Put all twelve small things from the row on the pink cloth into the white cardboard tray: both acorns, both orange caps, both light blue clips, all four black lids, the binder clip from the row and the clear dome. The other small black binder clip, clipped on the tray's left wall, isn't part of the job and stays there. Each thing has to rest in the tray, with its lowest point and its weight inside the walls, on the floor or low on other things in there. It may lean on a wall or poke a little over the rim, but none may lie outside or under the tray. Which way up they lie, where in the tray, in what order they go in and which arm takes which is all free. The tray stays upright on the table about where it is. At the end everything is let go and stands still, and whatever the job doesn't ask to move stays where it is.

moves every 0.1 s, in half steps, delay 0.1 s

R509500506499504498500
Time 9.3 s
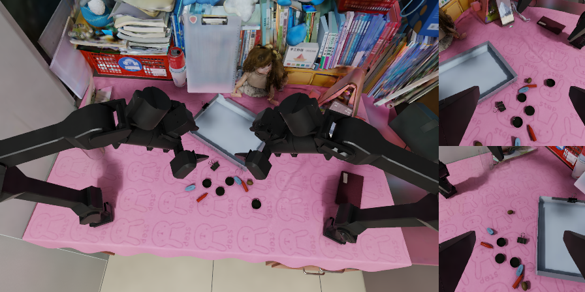C560 R518635330432564536548502587086 L493635328573564525532500405086

R535502523496512495500
R570504542496524491500
R605504556493534488500
R632508555489542486500
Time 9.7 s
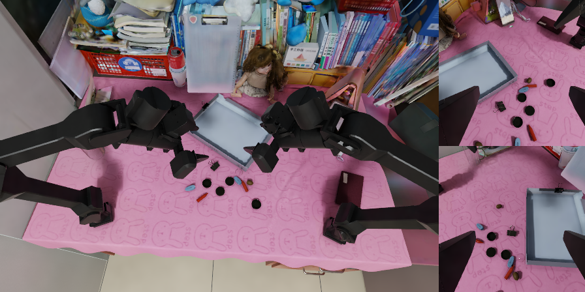C560 R528636335440568541558502581086 L493635328573564525532500405086

R654508544488550484500
R661508524485552484500
R658508503482552486500
R649508485482550489500
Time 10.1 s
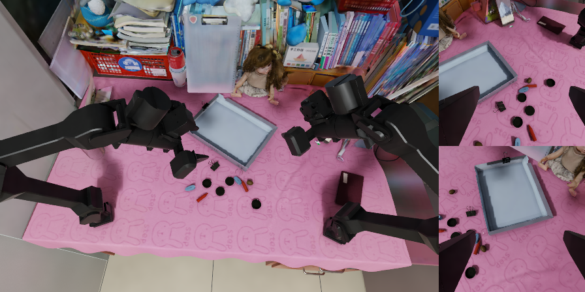C560 R558638343464578551583501556086 L493635328573564525532500405086

R630508469483546490500
R604506462485540494500
R573504464489530496500
R542502476493518498500
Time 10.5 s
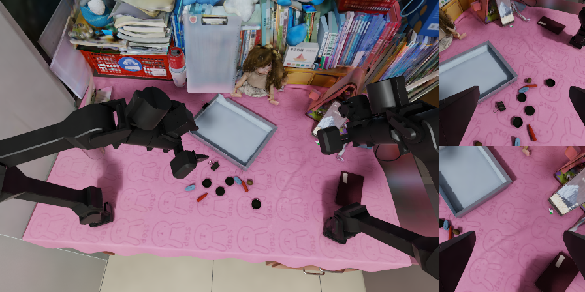C560 R582639338485586549596501529086 L493635328573564525532500405086

R517500490496506498500
R503500498
hold
hold
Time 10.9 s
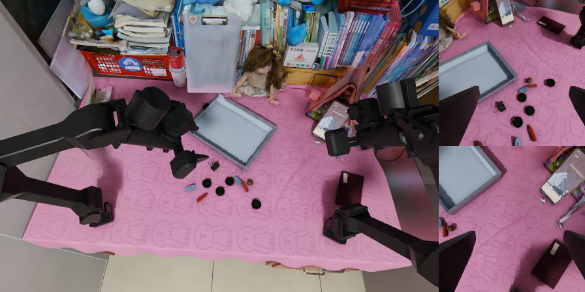C560 R586639335488587548597501524086 L493635328573564525532500405086

hold
hold
L503520500498500507500
L510572503494502525500
L512638503488504547500
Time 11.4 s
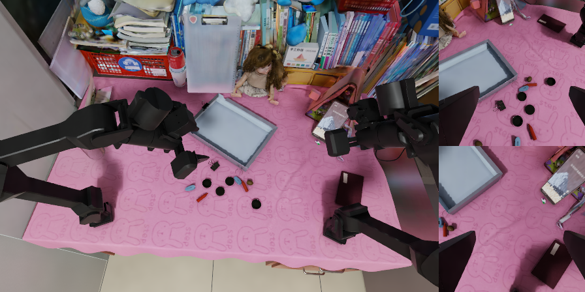C560 R586639335488587548597501524086 L493638328571567524532501405086

L499690498482504566500
L476712491480504576500
L452704483478506577500
L436676478479506571500
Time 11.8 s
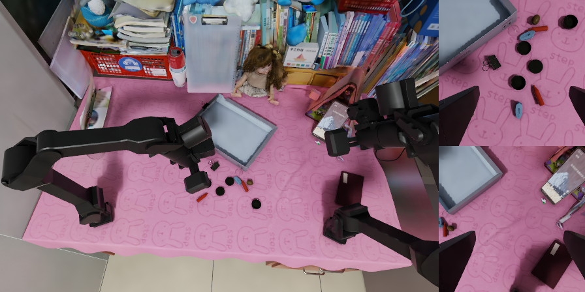C560 R586639335488587548597501524086 L490675326534593511528502404086

L435634477483506558500
L454580485489504536500
L481530494496502515500
L496504501
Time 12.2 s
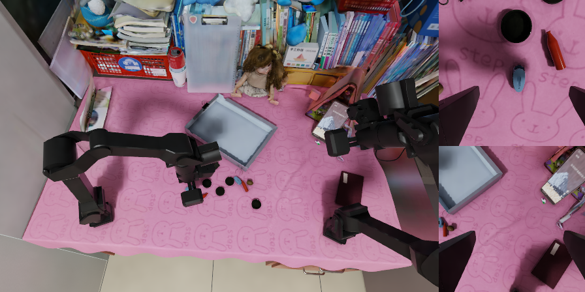C560 R586639335488587548597501524086 L479697323501600501524500403086

hold
hold
hold
L501506502500498500460
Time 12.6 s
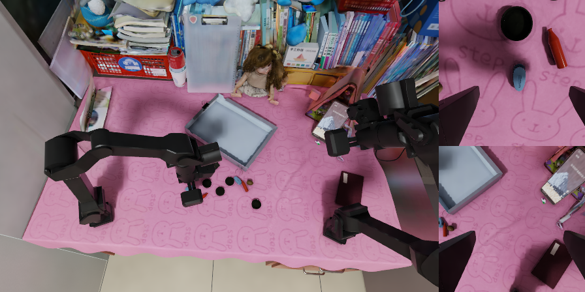C560 R586639335488587548597501524086 L479698323500600501524501403086

L501510502500498500460
L501516504500498500460
L501516504500496500481
L501516504
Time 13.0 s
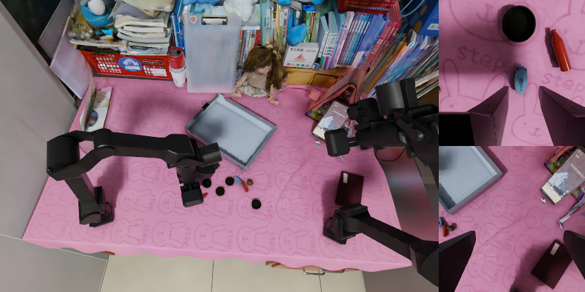C560 R586639335488587548597500524086 L479700323500600501525501403029

L500514503
L500518503
L500520500
L500522500
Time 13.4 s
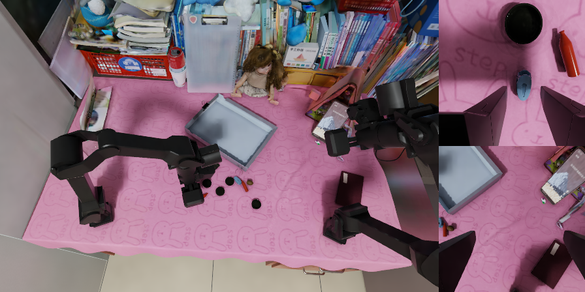C560 R586639335488587548597500524086 L479703324500600501526501404032

L500518500
L500516500
L500510500500498500476
L500506500500498500476
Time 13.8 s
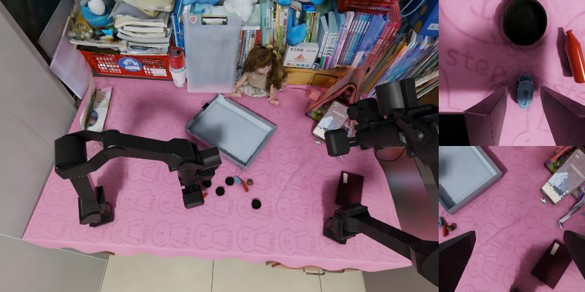C560 R586639335488587548597500524086 L479706324500600501526501403025

L500502500500500500490
L500500500500500500495
L499488498500500500495
L499476498500500500495
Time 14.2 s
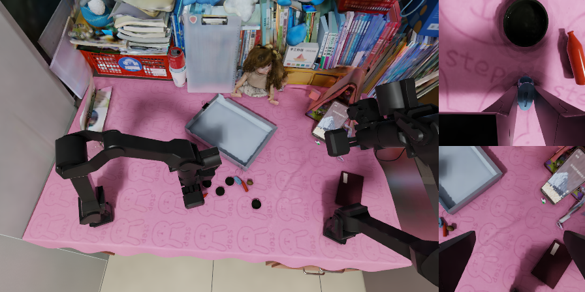C560 R586639335488587548597500524086 L479706324501600501527501404012

L501470502
L500470500
L501476502
L500486500
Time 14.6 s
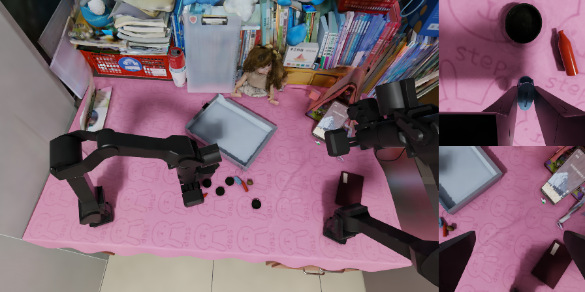C560 R586639335488587548597500524086 L479701324500600501527501404012

L500496500
hold
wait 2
L510498513503494498490
L533490550507476492490
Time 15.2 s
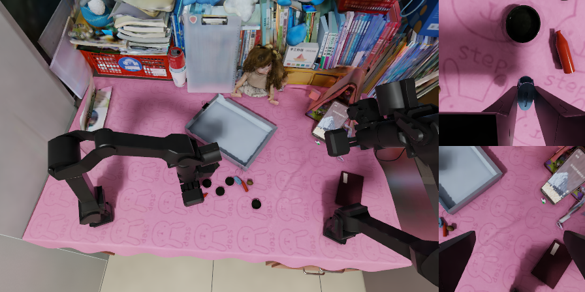C560 R586639335488587548597500524086 L479700324501600501527501404012

L559480601512452483490
L571474647517434477490
L565470679521424474490
L549468691521422474490
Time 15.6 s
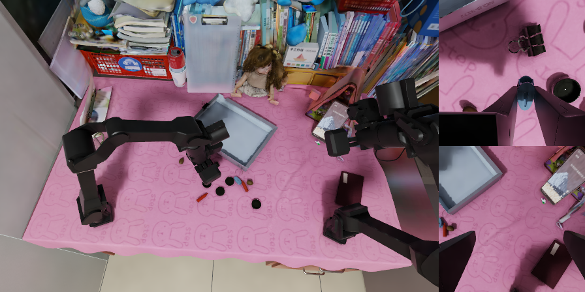C560 R586639335488587548597500524086 L491697346509599513558505419012

L529470684519428476490
L512476652516442478490
L501484597509464486490
L499494538504484495490
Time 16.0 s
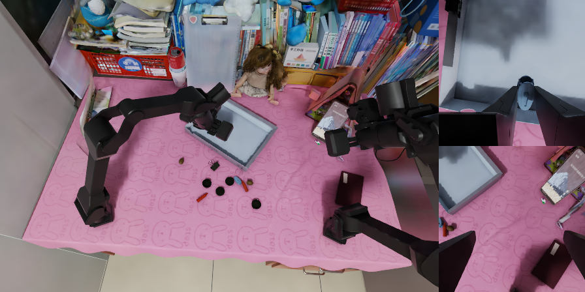C560 R586639335488587548597500524086 L496692379514594530589501454012

L502498506
hold
hold
hold
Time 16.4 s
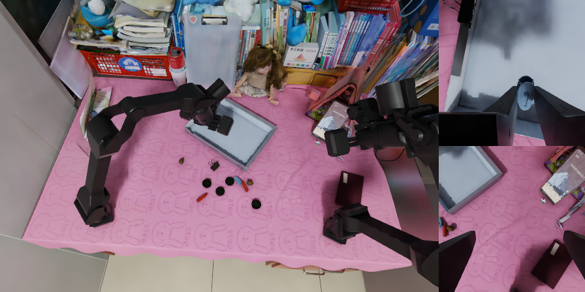C560 R586639335488587548597500524086 L497692381514594532590501457012

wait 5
L500512500
L500524500
L500532500
L500532500
L500530503
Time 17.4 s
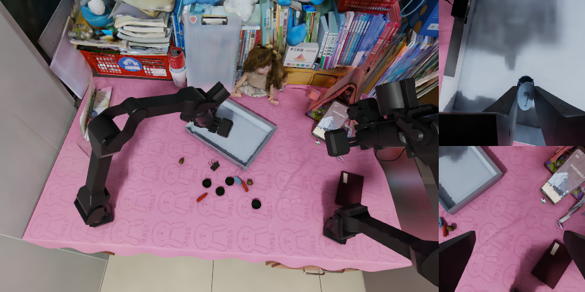C560 R586639335488587548597500524086 L497696381514594532590501457012

L500532500
L500528500
L500520500
L500510500500500500514
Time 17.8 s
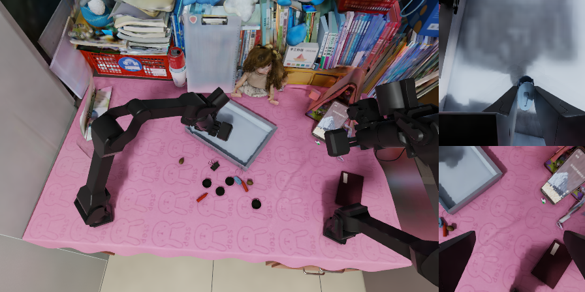C560 R586639335488587548597500524086 L497702381514594532590501457012

L500504500500500500512
L500490500500500500511
L499478498
L499470498500500500511
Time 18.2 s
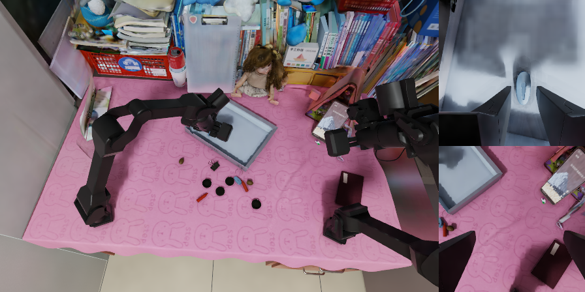C560 R586639335488587548597500524086 L496702381514594532590501457024

L498470501500500500511
L498470501500500500506
L499470498
L500468500
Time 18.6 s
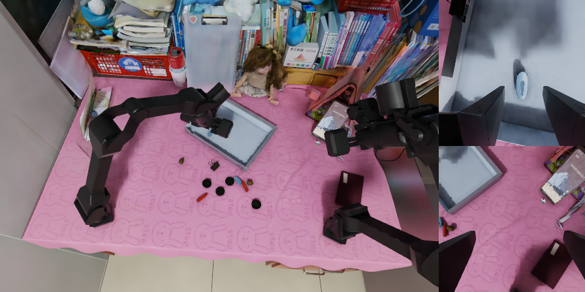C560 R586639335488587548597500524086 L497696381514594532590501457035

L500476500
L500488500
hold
hold
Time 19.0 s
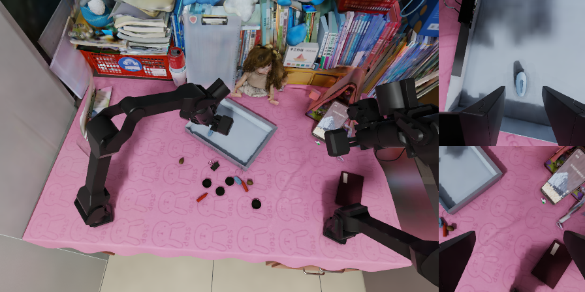C560 R586639335488587548597500524086 L497692381514594532590501457035

hold
L490504487496498501500
L461516452484492502500
L427532410470484507500
L401542379461476512500
L392540371460474513500
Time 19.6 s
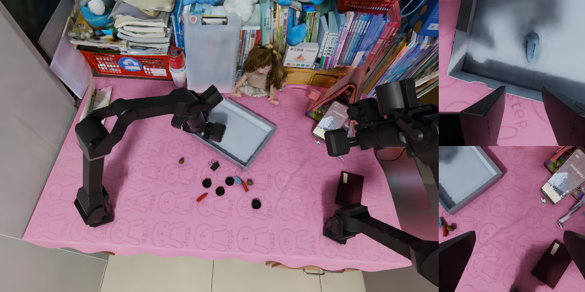C560 R586639335488587548597500524086 L486695370509598520593499464035

L403530385464476512500
L435520424477484510500
L473508468491492504500
L495502494
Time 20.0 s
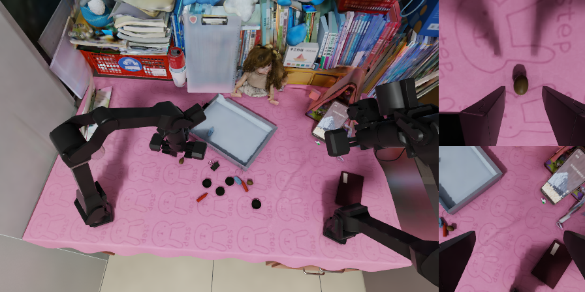C560 R586639335488587548597500524086 L470700350499600501598501478035

hold
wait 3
L500510500
L500520500
L497526500
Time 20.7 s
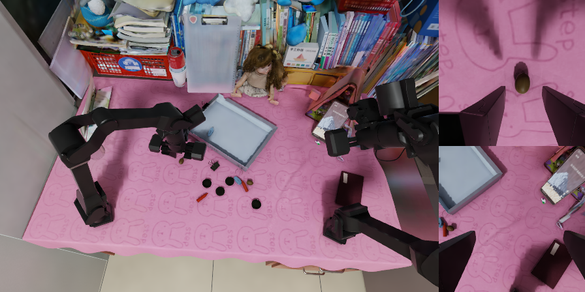C560 R586639335488587548597500524086 L470701350499600501598501479035

L499524498
L499522498
L500516500
L500510500500500500474
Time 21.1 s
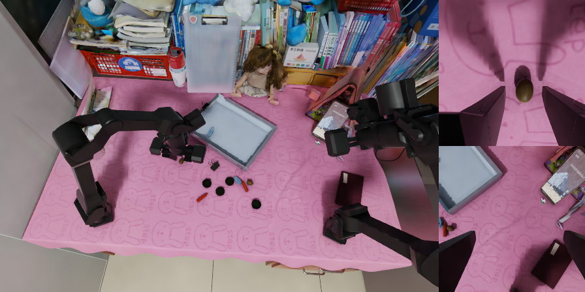C560 R586639335488587548597500524086 L470705350499600501598501479035

L500506500500500500474
L499504498500500500487
hold
L499490498
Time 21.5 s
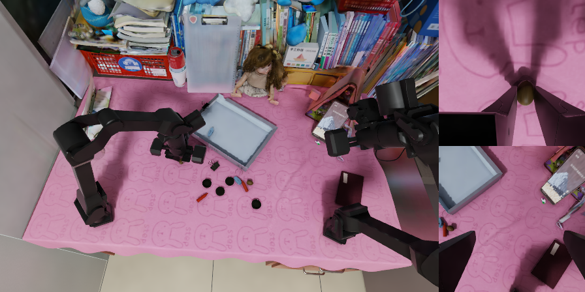C560 R586639335488587548597500524086 L470706350500600501598500479013

L499478498
L498470501500500500505
L498470501
L500472500
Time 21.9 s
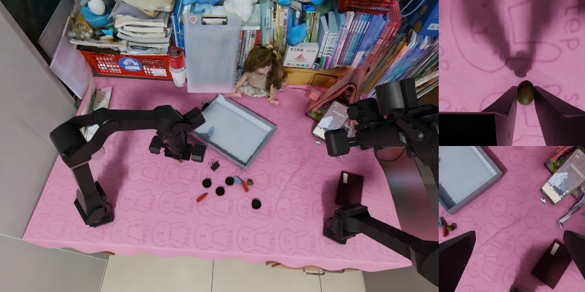C560 R586639335488587548597500524086 L470702350500600501598501479013

L499484498
L500496500
hold
hold
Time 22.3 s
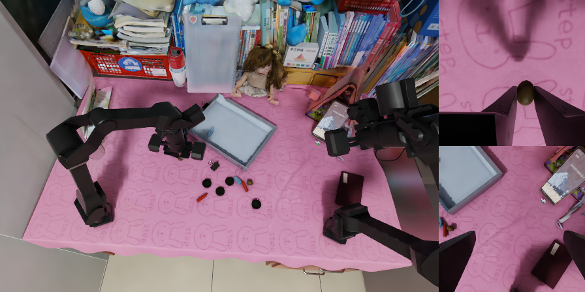C560 R586639335488587548597500524086 L470699350500600501598500479013

L508498507503502500500
L535492529509510496500
L568484556518518491500
L594476577527524489500
L608472583532528489500
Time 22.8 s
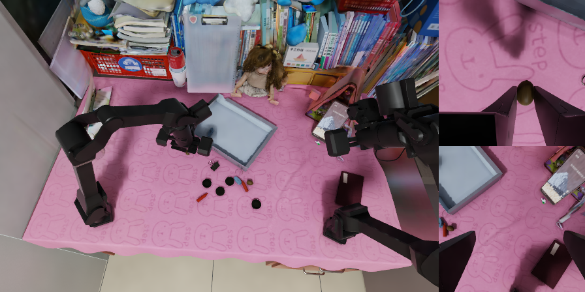C560 R586639335488587548597500524086 L479697357504600509596499471013

L610468582532528489500
L602470571528524491500
L581478557525518493500
L551486534516512495500
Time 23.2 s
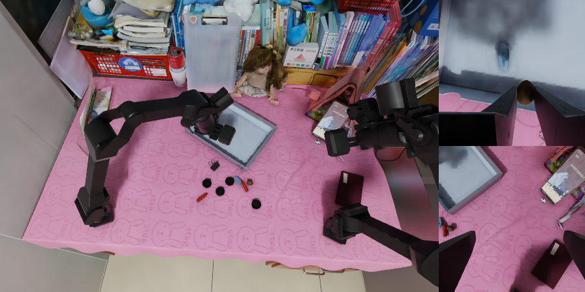C560 R586639335488587548597500524086 L500693372515595527588500453013

L521494514506506498500
L505498504
hold
hold
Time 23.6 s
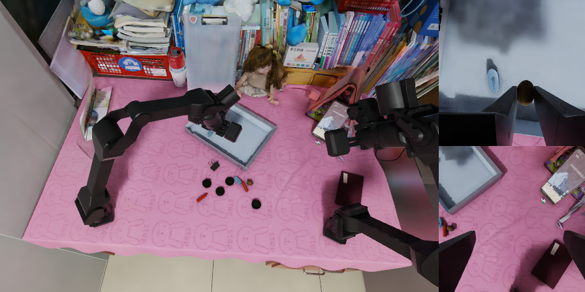C560 R586639335488587548597500524086 L504692375517593531586501450013

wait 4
L498512501
L498524501
L500532500
L502530499
L502530499
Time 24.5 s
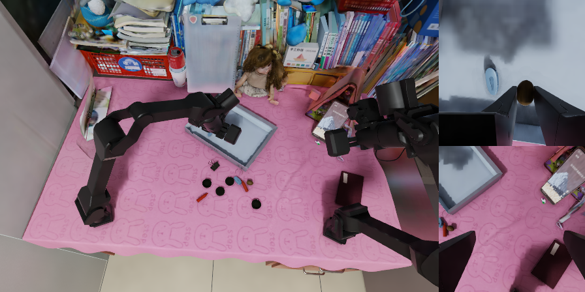C560 R586639335488587548597500524086 L504696375517594531586501450013

L500530500
L501530502
L503528500
L502518499
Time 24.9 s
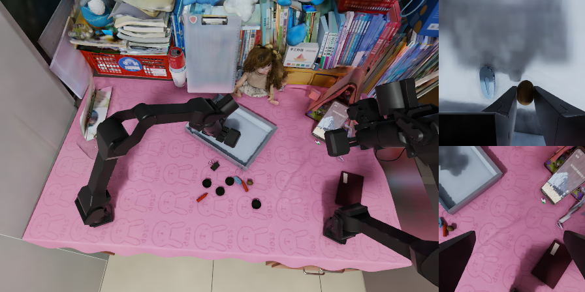C560 R586639335488587548597500524086 L504702376517594531586501450013

L502508499500500500514
L502504499500500500514
L500490500500500500510
L499478498
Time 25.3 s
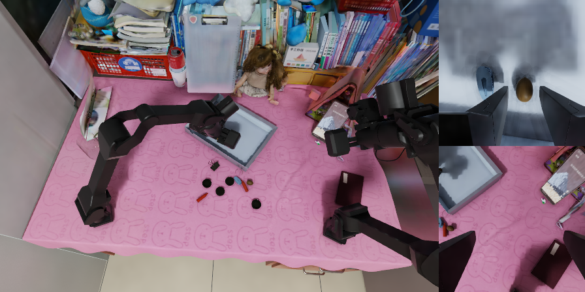C560 R586639335488587548597500524086 L504704375517594531587501450029

L500470500
L500468500
L500468500
L500468500
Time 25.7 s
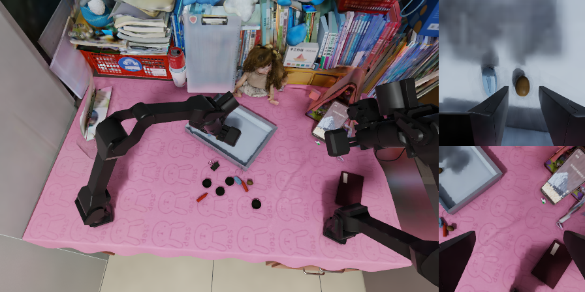C560 R586639335488587548597500524086 L504698375517594531587501450028

L500470500
L499476498
L500488500
L500496500
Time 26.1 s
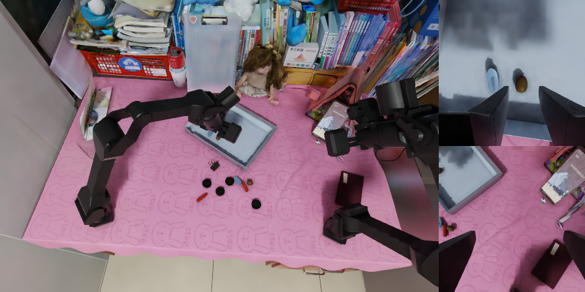C560 R586639335488587548597500524086 L504693375517594531587501450028

hold
hold
L503504470497506502500
L505514394486520508500
L494528304475536517500
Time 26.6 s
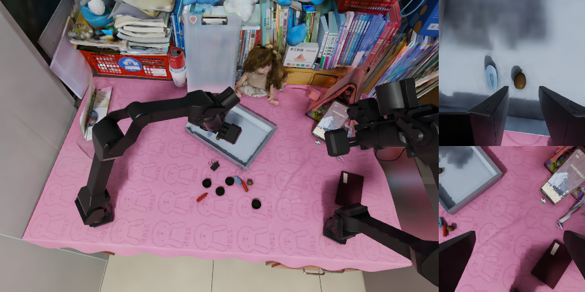C560 R586639335488587548597500524086 L504693371516594529585501447028

L467534251470544523500
L434534254471544527500
L417526297475538527500
L435516374484526519500
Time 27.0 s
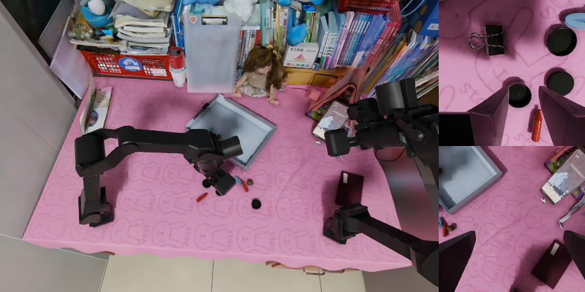C560 R586639335488587548597500524086 L496698326506600506567501425028

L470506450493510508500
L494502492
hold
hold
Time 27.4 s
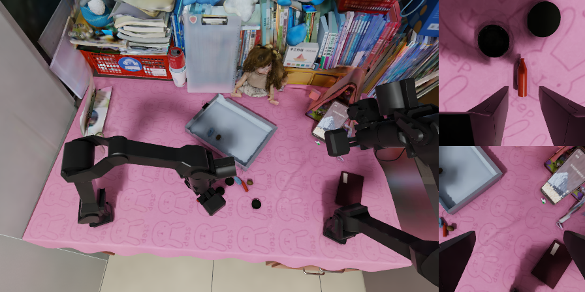C560 R586639335488587548597500524086 L490699315501600501561501421028

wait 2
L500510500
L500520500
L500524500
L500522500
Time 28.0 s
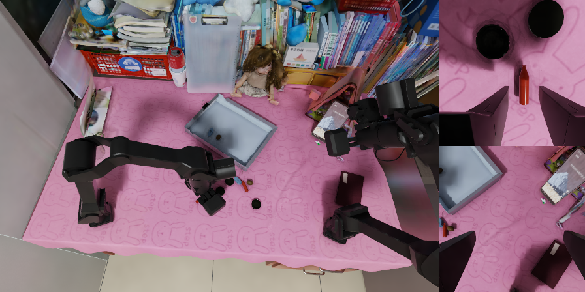C560 R586639335488587548597500524086 L490702315501600501561500421028

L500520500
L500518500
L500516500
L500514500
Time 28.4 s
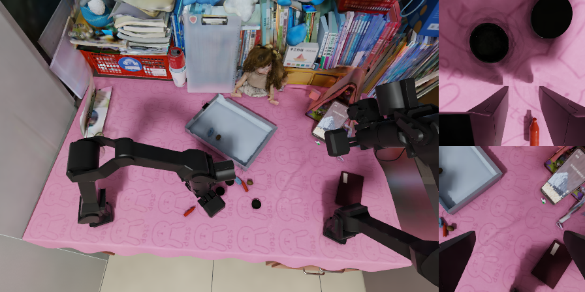C560 R586639335488587548597500524086 L490705315501600501561500421028

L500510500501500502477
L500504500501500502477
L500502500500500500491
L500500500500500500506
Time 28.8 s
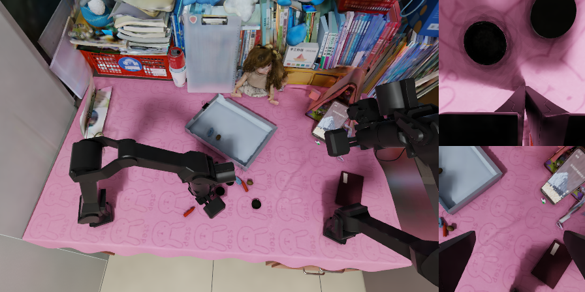C560 R586639335488587548597500524086 L490707315500600501561501421000

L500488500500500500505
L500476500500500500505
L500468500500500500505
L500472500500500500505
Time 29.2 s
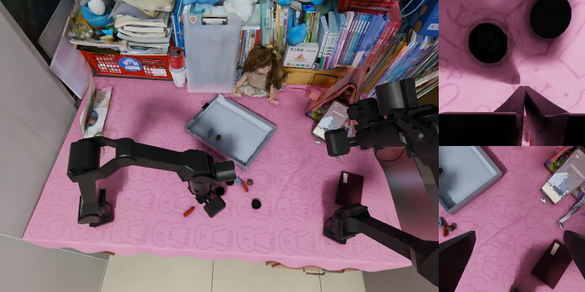C560 R586639335488587548597500524086 L490704315500600501561501421000

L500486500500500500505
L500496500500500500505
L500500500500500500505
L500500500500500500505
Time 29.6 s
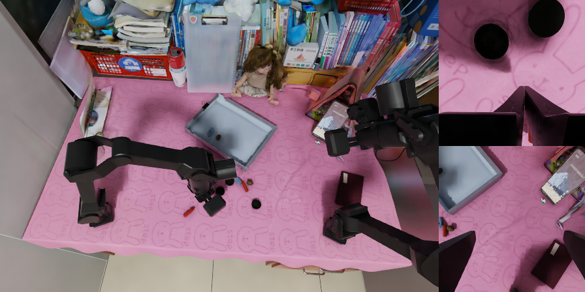C560 R586639335488587548597500524086 L490702315500600501561501421000

L487498482500500500505
L457496447500498500505
L432498421500496500505
L438502434498496501505
L468502471499498498505
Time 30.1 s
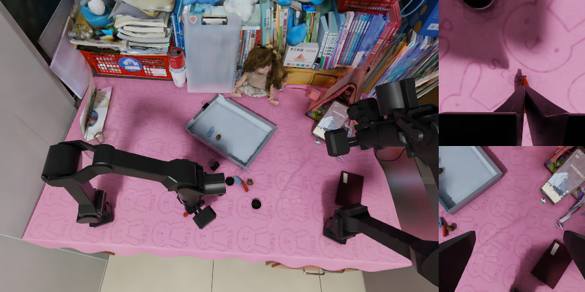C560 R586639335488587548597500524086 L481701304500600501562501422000

L494498495499498498505
L501498502500500500505
L501498502500500500505
L500500500500500500505
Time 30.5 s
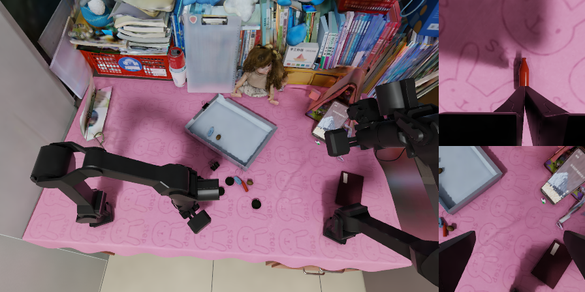C560 R586639335488587548597500524086 L478701302500600501563501422000

L500500500500500500505
L501500502500500500505
L500510500500500500527
L500518500500500500527
L497520500501500502516
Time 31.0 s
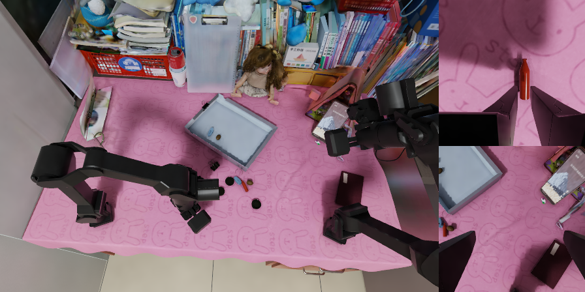C560 R586639335488587548597500524086 L478702303500600501563501422021

L498518501
L500518500
L500516500
L500514500
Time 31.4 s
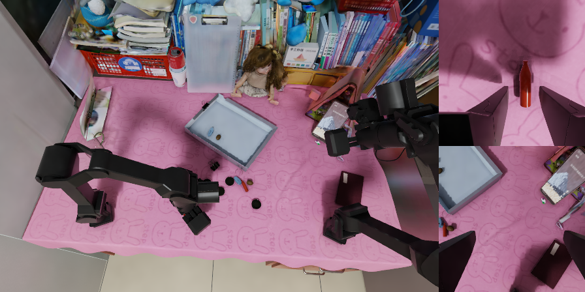C560 R586639335488587548597500524086 L478705302500600501562501422029

L500510500
L501506502500500500477
L500504500500500500477
L498502501500500500491
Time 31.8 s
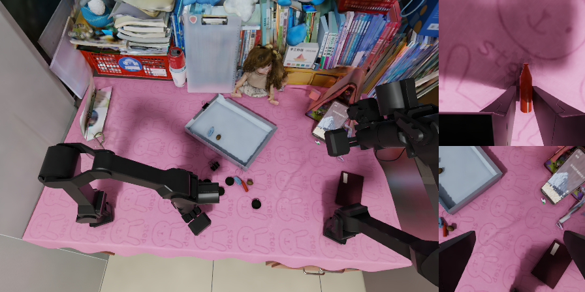C560 R586639335488587548597500524086 L478707302500600501563501422012

hold
L499490498
L497478500
L503468500
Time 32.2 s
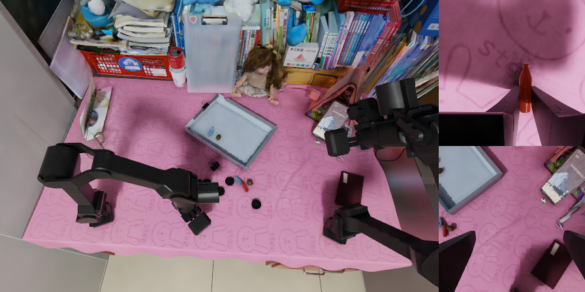C560 R586639335488587548597500524086 L478706302500600501563501422008

L500472500
L503484500
hold
hold
